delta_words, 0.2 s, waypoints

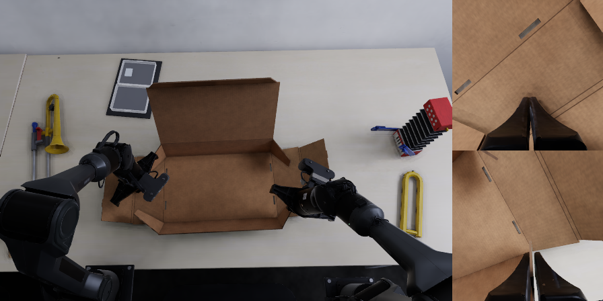R 159 831 198, -21 97 14, 89 24 -38, 3. L -240 887 264, 5 100 -3, -57 0 -82, 0. Camera 911, -1 92 39, 100 1 0

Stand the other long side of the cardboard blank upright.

R left 1 down 5 away 11 tipnear 12 cw 1 close 3 L right 0
